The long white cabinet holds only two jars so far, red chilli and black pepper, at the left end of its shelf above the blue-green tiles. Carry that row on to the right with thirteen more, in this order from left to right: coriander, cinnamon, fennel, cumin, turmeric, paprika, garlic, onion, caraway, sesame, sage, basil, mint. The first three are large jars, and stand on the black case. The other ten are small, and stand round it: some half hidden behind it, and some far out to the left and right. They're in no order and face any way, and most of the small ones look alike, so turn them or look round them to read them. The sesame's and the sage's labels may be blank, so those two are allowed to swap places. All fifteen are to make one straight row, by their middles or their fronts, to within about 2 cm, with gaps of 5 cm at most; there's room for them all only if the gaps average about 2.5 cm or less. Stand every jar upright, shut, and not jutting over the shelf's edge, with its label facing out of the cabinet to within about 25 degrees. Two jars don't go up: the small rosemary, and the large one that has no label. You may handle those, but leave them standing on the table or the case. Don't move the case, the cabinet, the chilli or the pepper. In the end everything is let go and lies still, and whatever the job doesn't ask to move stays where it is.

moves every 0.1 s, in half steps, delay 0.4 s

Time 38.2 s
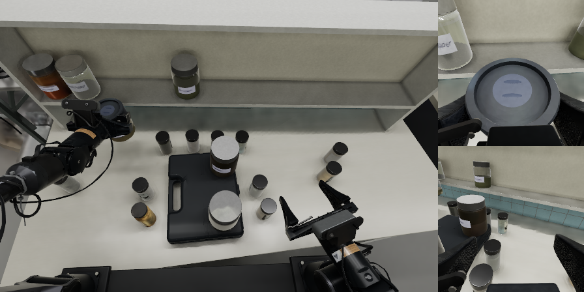C559 R555625295468519593593488535100 L428627354505545589600498495085

L492468538498492502490
L495484558498494500490
L496504572
L498518578496496500490
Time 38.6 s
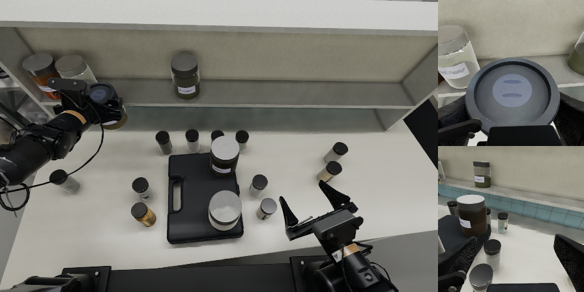C559 R555625295468519593593488535100 L426616356504546589600501496085

L496522578496496500490
L497516552
L498514546
L498512544
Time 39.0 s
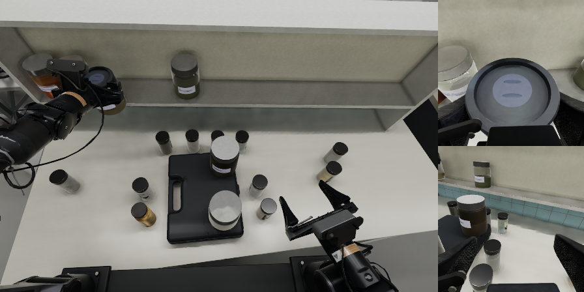C559 R555625295468519593593488535100 L425611365501544590600501498085

L498512546
L498510532
L497514524
L497516520
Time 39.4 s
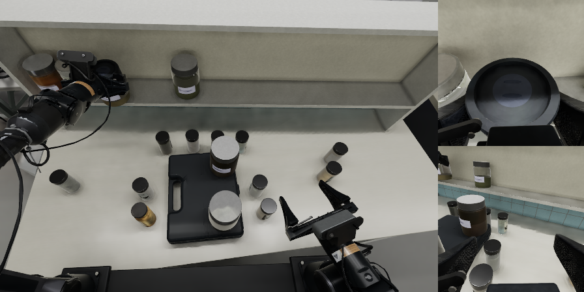C559 R555625295468519593593488535100 L425613376501545590600502498085

L499516520
L499516518
L499512516
L499512516
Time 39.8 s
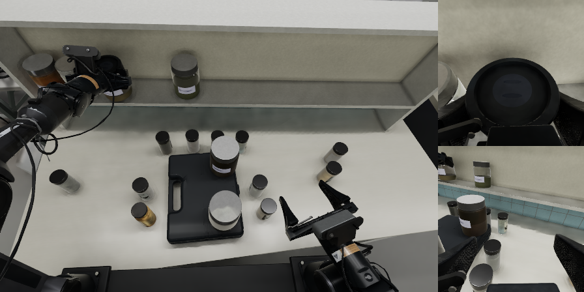C559 R555625295468519593593488535100 L424615382500544590600502499085

L499510516
L497510512
L498508506
L498508502
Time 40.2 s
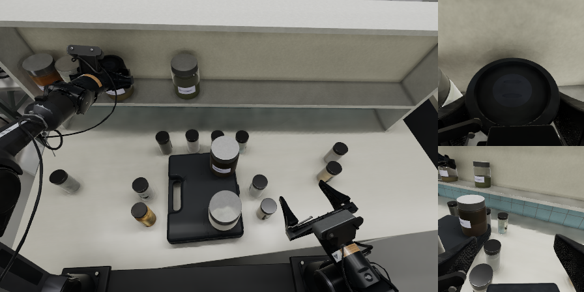C559 R555625295468519593593488535100 L425617385500545589600502499085

L498506500
L498508500
L498506500
L498506500
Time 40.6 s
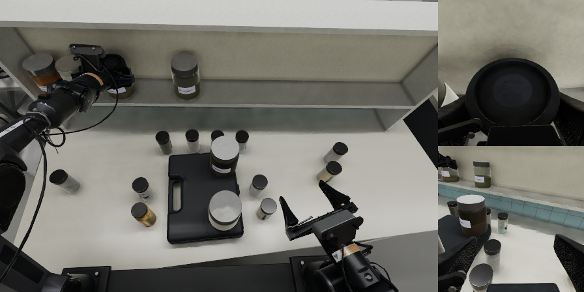C559 R555625295468519593593488535100 L425617387500545589600502499085

L498506498
L500504498
L500506498
L500506498
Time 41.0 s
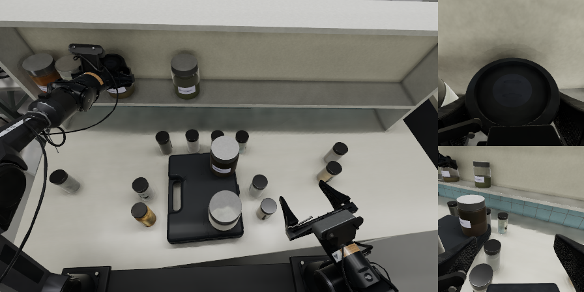C559 R555625295468519593593488535100 L425617387500545589600501499085

L500504498
L500504498
L500504498
L500504498
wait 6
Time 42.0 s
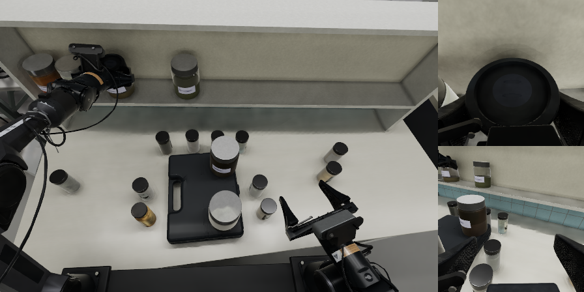C559 R555625295468519593593488535100 L425618388500545589600501499085

L500502498500500500516
L500502498498500500516
L500504498498500500513
hold
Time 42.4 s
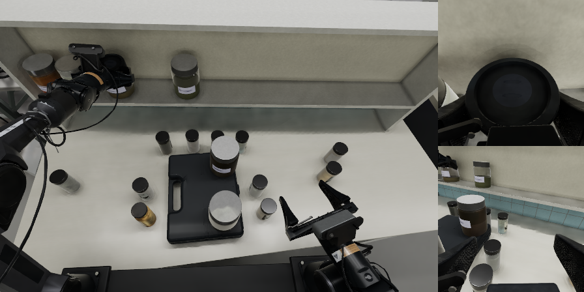C559 R555625295468519593593488535100 L425618388500545589600501499085

hold
hold
L499492480
L500484460
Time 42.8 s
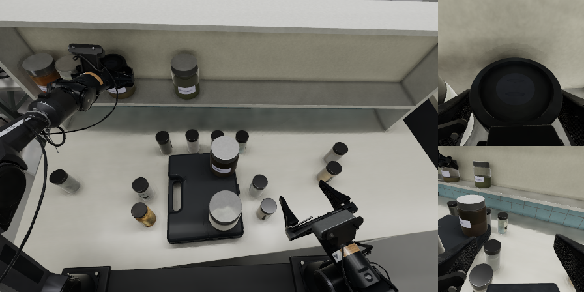C559 R555625295468519593593488535100 L424618387500545589600501499099

L499476438
L500476428
L500478424
L500478424496498502500
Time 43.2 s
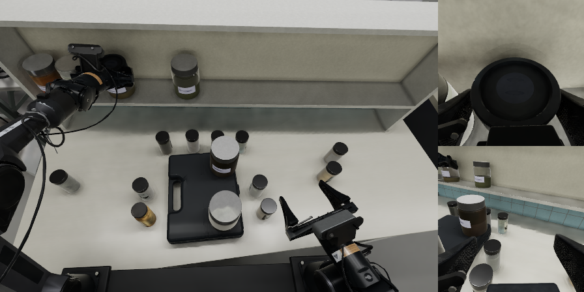C559 R555625295468519593593488535100 L424617387500546589600501499099

L508482422494498502500
L518486423494498502500
L538494430492500502500
L551502437492502502500
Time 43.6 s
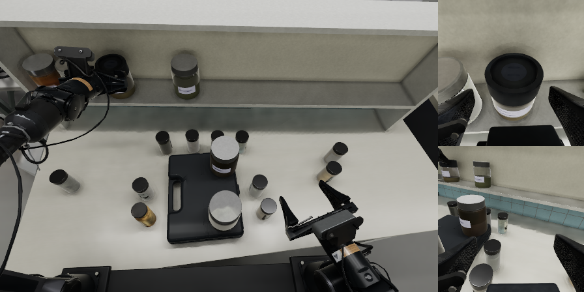C559 R555625295468519593593488535100 L424611376500545589600501500099

L563510445490506501500
L569514451490506501500
L572516456490508501500
L572516458490506499500
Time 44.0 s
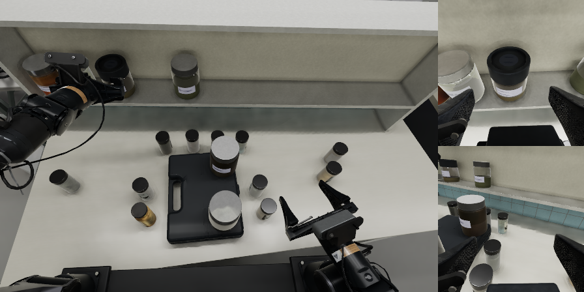C559 R555625295468519593593488535100 L427606362499547588600502500099

L572516458490506499500
L570518458490506499500
L570518458492508502500
L570520458492508502500
